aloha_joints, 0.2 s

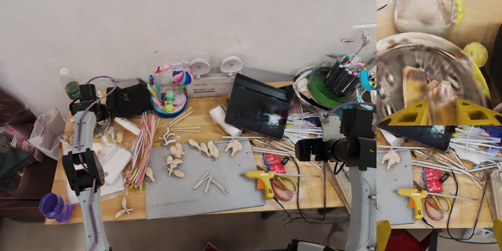R joints -12 78 98 -83 -5 -12, 281 -357 309, 46 0 -89, 1 -100 1, 94. L joints 8 154 142 -50 -4 -7, 615 402 36, 46 12 -88, 27 -96 0, 23. Camera -49 50 1061, 50 -3 -87, -6 -100 0
[0.139, 2.694, 2.482, -0.873, -0.063, -0.124, 0.24, -0.212, 1.365, 1.711, -1.447, -0.094, -0.203, 1.00]

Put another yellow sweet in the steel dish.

[0.142, 2.700, 2.494, -0.855, -0.049, -0.119, 0.19, -0.212, 1.365, 1.711, -1.447, -0.094, -0.203, 1.00]
